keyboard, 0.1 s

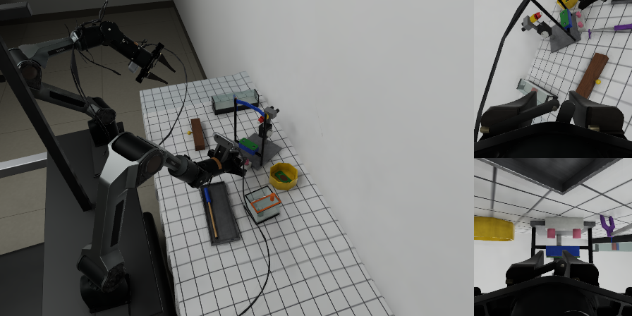R 13 763 739, 59 42 69, -76 1 65, 27. L -231 591 956, 75 67 0, -55 62 -55, 40. Camera 836, 0 72 69, 100 0 0

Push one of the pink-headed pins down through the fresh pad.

R> a1
